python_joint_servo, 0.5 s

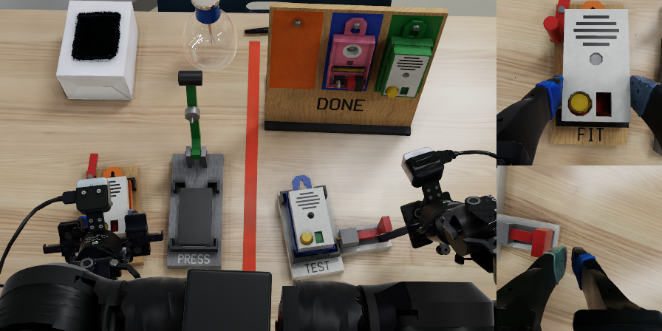R joints 16 71 -57 97 65 -9 -29, 253 -243 87, 40 13 -91, 34 -94 1, 3. L joints 21 -25 15 97 -28 23 22, 251 209 61, 70 10 -71, 14 -99 0, 54. Camera -99 -8 1012, 42 1 -91, 2 -100 0
right.servo_j([0.283, 1.231, -0.996, 1.697, 1.140, -0.152, -0.513])
right.gripper.move(0.003)
left.servo_j([0.367, -0.444, 0.256, 1.700, -0.496, 0.404, 0.377])
left.gripper.move(0.054)

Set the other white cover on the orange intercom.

left.servo_j([0.350, -0.426, 0.264, 1.635, -0.496, 0.382, 0.332])
left.gripper.move(0.013)
